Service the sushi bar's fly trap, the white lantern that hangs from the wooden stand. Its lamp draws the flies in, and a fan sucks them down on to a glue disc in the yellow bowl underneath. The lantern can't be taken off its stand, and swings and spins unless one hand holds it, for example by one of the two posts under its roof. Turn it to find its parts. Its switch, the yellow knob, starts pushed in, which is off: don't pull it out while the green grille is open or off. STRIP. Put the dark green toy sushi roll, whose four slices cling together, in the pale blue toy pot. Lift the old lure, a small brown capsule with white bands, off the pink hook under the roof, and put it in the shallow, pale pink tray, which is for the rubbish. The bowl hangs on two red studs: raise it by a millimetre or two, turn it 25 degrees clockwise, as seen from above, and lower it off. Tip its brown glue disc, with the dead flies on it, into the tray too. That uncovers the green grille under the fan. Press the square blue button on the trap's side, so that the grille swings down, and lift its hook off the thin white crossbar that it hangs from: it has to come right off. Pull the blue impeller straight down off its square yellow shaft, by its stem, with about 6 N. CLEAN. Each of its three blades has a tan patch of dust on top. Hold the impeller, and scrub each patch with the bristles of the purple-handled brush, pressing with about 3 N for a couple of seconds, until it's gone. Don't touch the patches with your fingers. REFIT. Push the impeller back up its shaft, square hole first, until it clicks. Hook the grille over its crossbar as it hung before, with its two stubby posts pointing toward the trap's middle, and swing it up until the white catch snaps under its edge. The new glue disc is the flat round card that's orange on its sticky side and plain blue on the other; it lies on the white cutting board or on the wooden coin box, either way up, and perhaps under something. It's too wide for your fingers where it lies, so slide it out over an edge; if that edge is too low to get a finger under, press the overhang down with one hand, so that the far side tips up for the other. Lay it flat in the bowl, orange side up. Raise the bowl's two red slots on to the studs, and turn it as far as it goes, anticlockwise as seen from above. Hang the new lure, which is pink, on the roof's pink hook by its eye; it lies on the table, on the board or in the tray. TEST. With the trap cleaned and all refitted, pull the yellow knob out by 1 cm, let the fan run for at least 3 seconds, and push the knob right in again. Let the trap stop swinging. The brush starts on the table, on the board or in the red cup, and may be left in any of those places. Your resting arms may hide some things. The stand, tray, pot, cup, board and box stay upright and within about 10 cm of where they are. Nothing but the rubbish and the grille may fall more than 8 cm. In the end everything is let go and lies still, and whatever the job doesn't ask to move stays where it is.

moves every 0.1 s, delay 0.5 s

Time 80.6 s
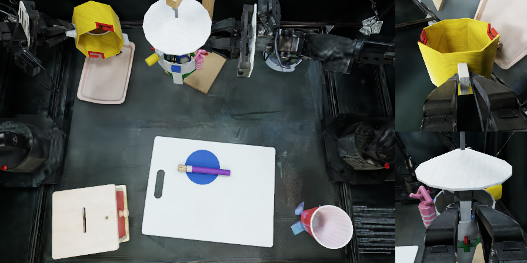C576 R500613329400503508508502600014 L418643355572558538442580488012

R499502499 L496503489516506496490
R499502499 L496503488516505495490
R500502500 L496503488515504495490
L496503489513504495490
L496503492510503496490
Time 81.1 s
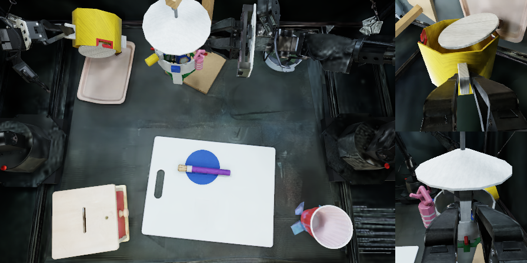C576 R500613329400503508508502600014 L417643353575553540434566536012

L498503496505501497490
L498501496505500498490
L498500494506501498490
L497500493508501497490
L497500492508501497490
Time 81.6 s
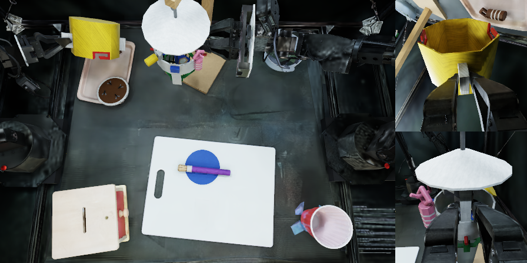C576 R500613329400503508508502600014 L416644348581538544442555559012

L498501495504501498490
L499501498
hold
L500502499
L500502499
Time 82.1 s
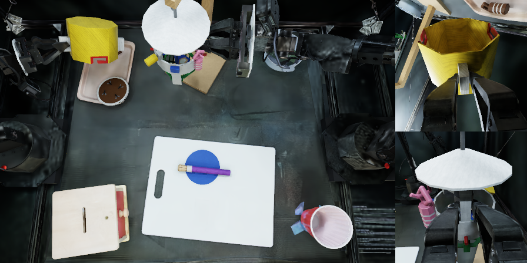C576 R500613329400503508508502600014 L415644345583531546445549568012

hold
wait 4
R500501500 L500486500
L500471500
L500469501
R499500500 L499480503483494490490
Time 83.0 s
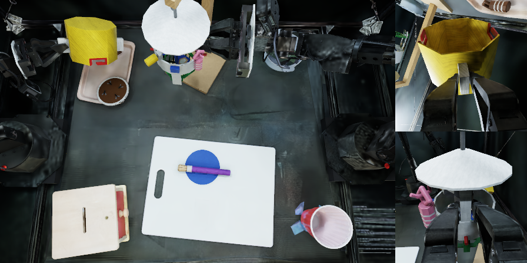C576 R500613329400503508508502600014 L415643344584528546446547570012

L499490503463487480490
L499494503452484475490
L499496503451483474490
L500497502450483473490
L501497502449483473490
L501498501449483473490
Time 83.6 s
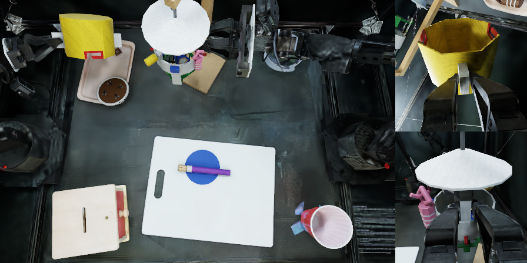C576 R499613329400503508508502600014 L415636343584528546448564556012

L502497501449484473490
L502497501449484473490
L502497502450484473490
L511500497469491483490
L519504492488497493490
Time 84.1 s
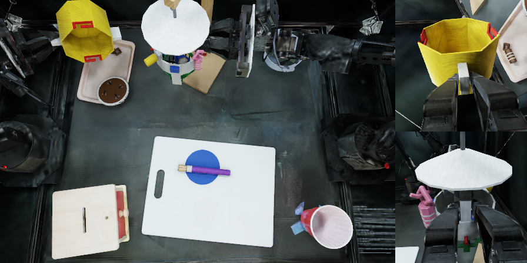C576 R499613329400503508508502600014 L414636344584528546483595472012

L529509485496501497490
L532512482496502498490
L534513481496502498490
L524509486497501498490
L525509486497501498490
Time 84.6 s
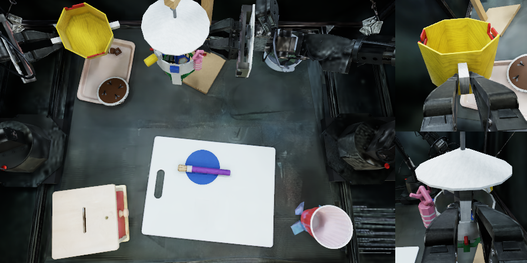C576 R499613329400503508508502600014 L416637342584528546527552419012

L527511485497501498490
L533515480496502497490
L525511485496501498490
L523510487496500498490
L524510487496500498490
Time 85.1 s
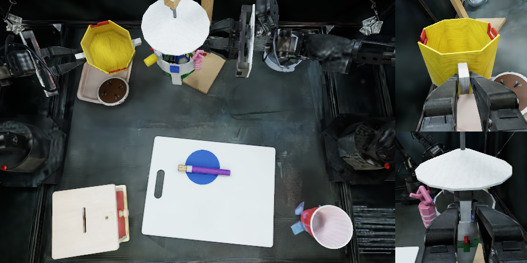C576 R499613329400503508508502600014 L429642335586528542527545415012

L529512483496502498490
L530512482496502498490
L533512483495502497490
L536510482495502497490
L538508484496502496490
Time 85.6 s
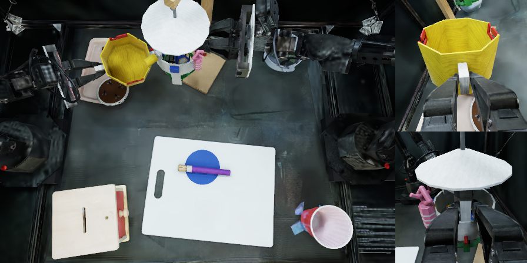C576 R499613329400503508508502600014 L441647328588527539527539412012

L530503489498501496490
L531502490498501496490
L536501490497501496490
L543502486496503495490
L532499489498503496490
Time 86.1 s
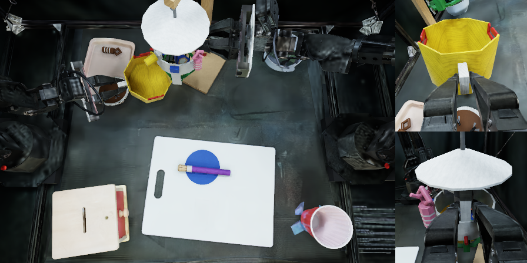C576 R499613329400503508508502600014 L454654320589529534526529408012

L531498490498502496490
L537497491497502495490
L543498486496503495490
L545497486495504495490
L546496487495503495490
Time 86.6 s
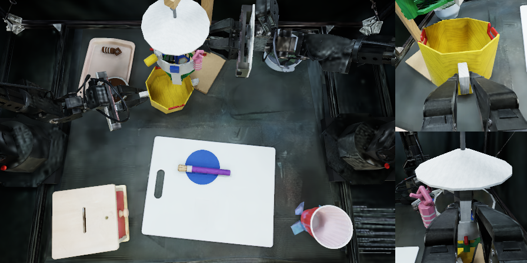C576 R499613329400503508508502600014 L468658314591528531525522406012

L547495488495503494490
L534494490497503496490
L535493490497503495490
L537493490497502495490
L539493488497503495490
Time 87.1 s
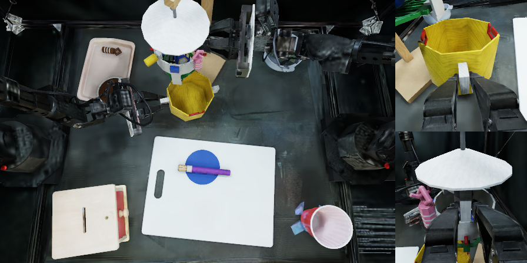C576 R499613329400503508508502600014 L482660311592526528525514404012

L534492489497503495490
L526491492498502496490
L519495494499502496490
L515498494500502496490
L513498494500502496490
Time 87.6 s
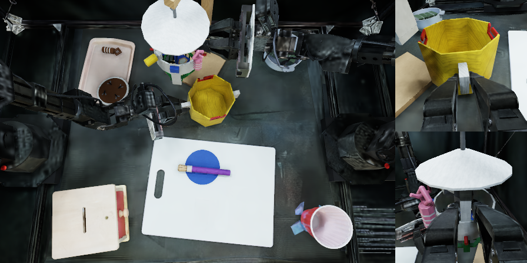C576 R499613329400503508508502600014 L496662308594525524524506403012

L513496494501502496490
L513494495501502496490
L511497494501502497490
L511498493501502497490
L510498493500502497490
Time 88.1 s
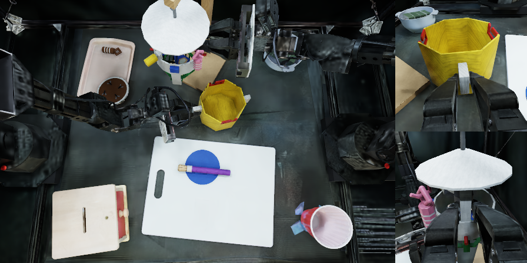C576 R499613329400503508508502600014 L503665306594525522523501403012

L508496493500503498490
L506496493
L505496494501502499523
L505496494501502499523
L506494494501502499517
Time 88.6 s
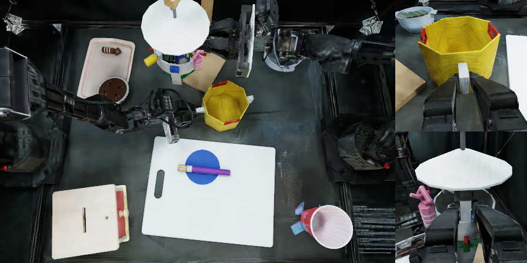C576 R499613329400503508508502600014 L505667306595523523523501403012

L506492496
L504493498
L502494499
L502494500
L502494500
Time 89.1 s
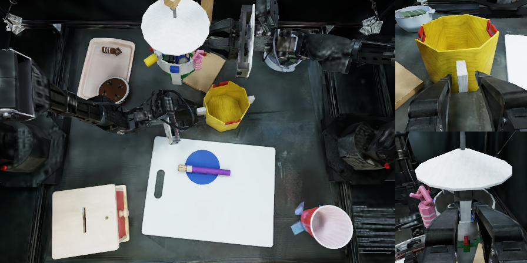C576 R499613329400503508508502600014 L506668306595523521522500402032

L501495500
L500497500
L501498501
hold
hold
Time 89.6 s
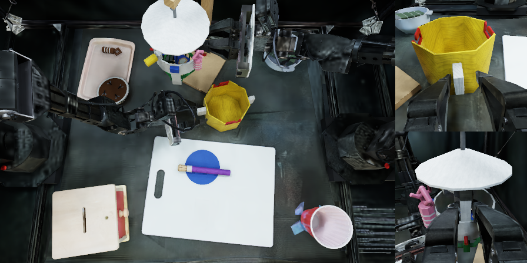C576 R499613329400503508508502600014 L507667305595522521521500402033

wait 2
R499499501 L491497499
R499498502 L482494497
R499498501 L471489495501499501467
L464486494503497502467
R500498501 L472489494502498502481
R500498501 L480486495506495504491
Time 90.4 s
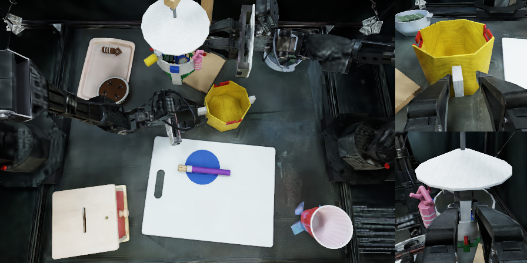C576 R499613329400504508508502600014 L507665305596521521521501402033

R500498501 L484481499510490506491
R500498501 L484476499513487508491
L484475498512486508491
L484475501512486508491
L485476501512486508491
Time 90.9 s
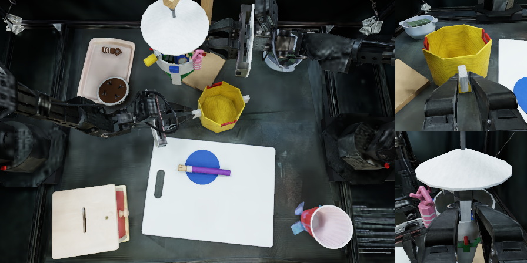C576 R499613329400504508508502600014 L498659303595521524524505403010

L487475502512485507491
L489472501511485506491
L489471502512485505491
L489472502512485506500
L489472501513486506500
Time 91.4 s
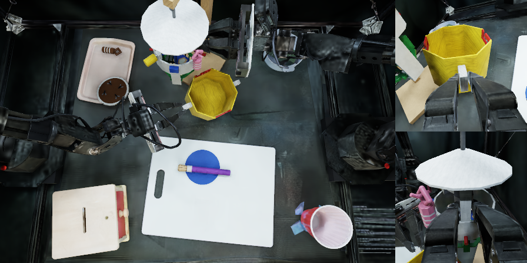C576 R499613329400504508508502600014 L492646302586523546538530413010

R500500500 L500500500500500500500
L500500500500500500500
L498502503
L497500503502498502500
L500502500
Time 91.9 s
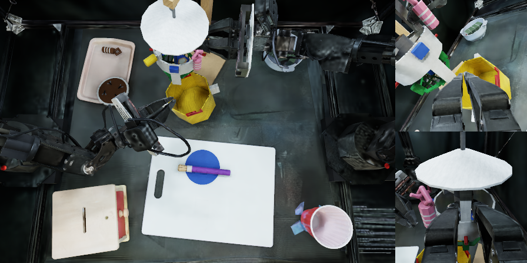C576 R499613329400504508508502600014 L487634303573520565549551429000

L502502499
L502502499
L502503499
L498509499498502499534
L494516500496505497534
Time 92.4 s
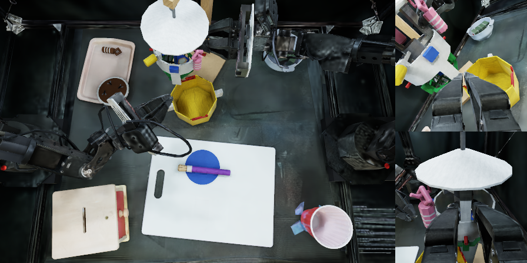C576 R499613329400504508508502600014 L486630303570518569551555434000

L486529501492509496524
L480537504489511495506
L482528506492508497500
L481529506493508497500
L479534504491510495500
L482530505493508497500
